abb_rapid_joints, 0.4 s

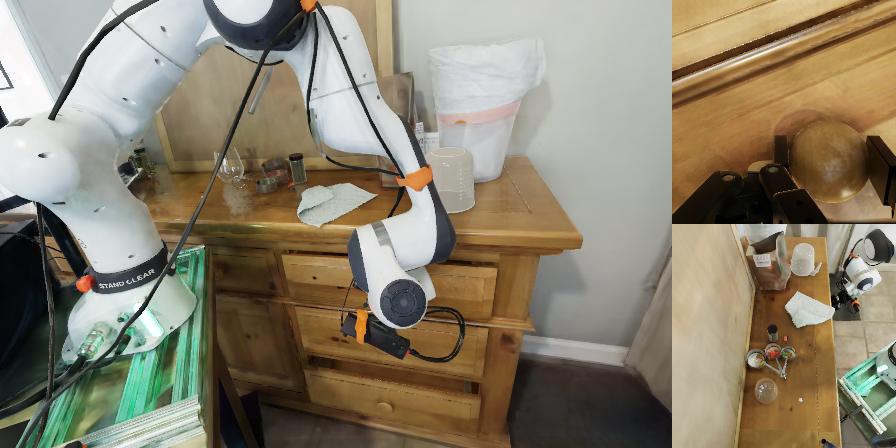R joints -7 51 -13 -121 87 118 -138, 469 7 -187, 21 78 -59, -74 53 42, 47. Camera 218 -586 349, 24 86 -46, 94 -32 -11
MoveAbsJ [-6.7,50.6,-12.5,-120.9,86.8,117.6,-138.2], vmax, fine, tool0;
g_MoveTo 47.1;

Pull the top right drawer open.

MoveAbsJ [-15.2,51.1,-19.0,-123.1,77.6,111.6,-144.0], vmax, fine, tool0;
g_MoveTo 6.3;
